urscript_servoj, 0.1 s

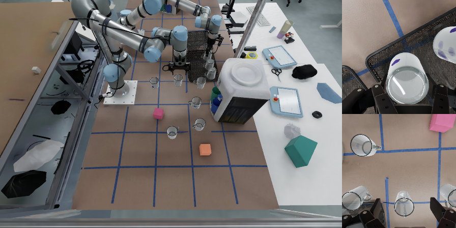R joints 72 -94 111 -110 -89 74, 477 -383 228, 1 1 -100, -100 4 -1, 87. L joints -106 -145 -50 -75 90 9, 759 20 69, 0 0 -100, -44 -90 0, 66. Camera 432 -1123 1004, -2 48 -88, 100 0 -2
servoj([1.2535, -1.6337, 1.9401, -1.9149, -1.5562, 1.2923]) # right
rq_move(2) # right
servoj([-1.8513, -2.5232, -0.8649, -1.3084, 1.5792, 0.1616]) # left
rq_move(63) # left

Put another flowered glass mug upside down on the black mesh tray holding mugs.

servoj([1.2582, -1.6291, 1.9376, -1.9146, -1.5712, 1.2885]) # right
rq_move(1) # right
servoj([-1.8522, -2.5251, -0.8720, -1.2997, 1.5812, 0.1607]) # left
rq_move(16) # left
